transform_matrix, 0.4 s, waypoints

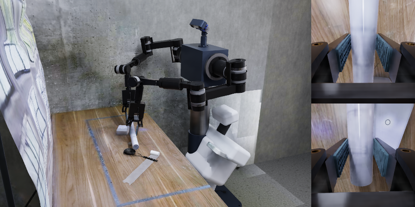R 472 -155 77, 4 21 -98, 99 -17 1, 36. L 509 71 76, 16 -3 -99, 97 -16 16, 37. Camera 932 1684 880, -31 -88 -34, -94 34 0
right matrix: 0.162 0.986 0.044 0.472 0.964 -0.167 0.206 -0.155 0.210 0.009 -0.978 0.077; gripper: 0.036
left matrix: 0.165 0.974 0.156 0.509 0.986 -0.163 -0.027 0.071 -0.001 0.158 -0.987 0.076; gripper: 0.037

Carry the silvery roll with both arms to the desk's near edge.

right matrix: 0.080 0.968 -0.239 0.353 0.977 -0.028 0.214 -0.219 0.200 -0.250 -0.947 0.075; gripper: 0.030
left matrix: 0.028 0.994 -0.101 0.357 1.000 -0.028 0.005 0.010 0.003 -0.102 -0.995 0.076; gripper: 0.031
